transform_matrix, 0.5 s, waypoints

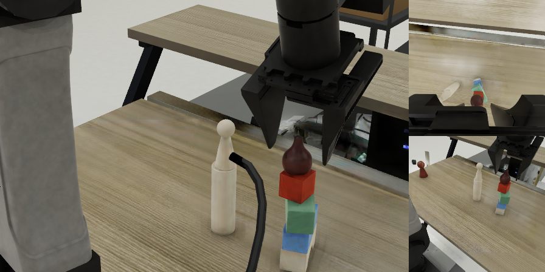R 307 -55 150, 32 4 -95, 10 -99 0, 61. Camera -209 -357 472, 68 57 -47, 64 -77 0
matrix: 0.943 0.104 0.316 0.307 0.098 -0.995 0.036 -0.055 0.318 -0.003 -0.948 0.150; gripper: 0.061

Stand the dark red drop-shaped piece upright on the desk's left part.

matrix: 0.940 0.102 0.325 0.311 0.096 -0.995 0.034 -0.054 0.327 -0.001 -0.945 0.136; gripper: 0.043
